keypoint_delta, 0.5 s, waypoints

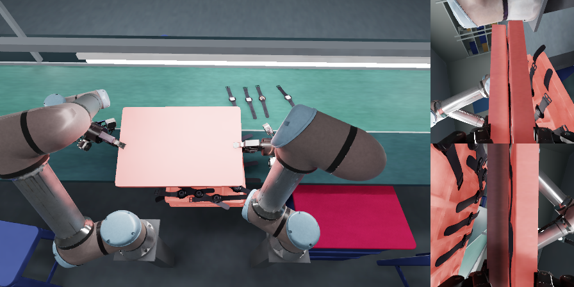R 91 858 517, -100 0 1, -1 -96 -29, 48. L -370 861 513, 90 12 -42, 1 96 29, 46. Camera 1056, 1 85 53, 100 -1 0

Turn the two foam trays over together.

R597561556501463477501536515 L598574554500434478501508516
